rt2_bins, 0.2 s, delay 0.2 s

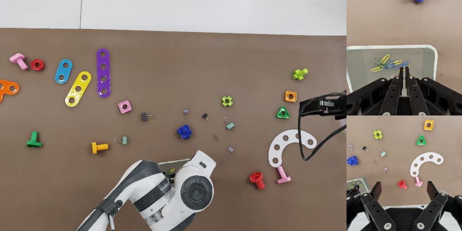R 539 -356 346, -2 1 -100, -8 -100 -1, 87. L 365 -50 56, 0 -1 -100, 13 -99 1, 7. Camera 451 16 883, 15 -3 -99, 1 -100 3

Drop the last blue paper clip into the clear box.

0 128 128 128 128 128 128 0 128 128 128 128 128 128 255
